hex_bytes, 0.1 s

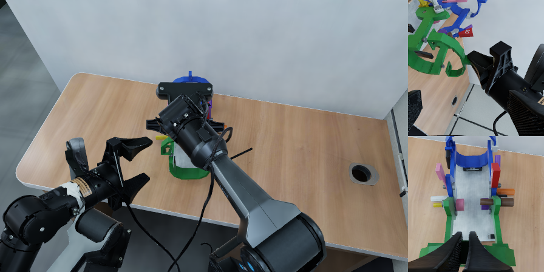R -35 591 432, 1 85 53, 100 1 -3, 8. L -119 547 318, 65 35 68, 13 -93 35, 90. Camera 807, 1 82 57, 100 -1 0

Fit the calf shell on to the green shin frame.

7E98048157F18127D9FFF800800800800800800005
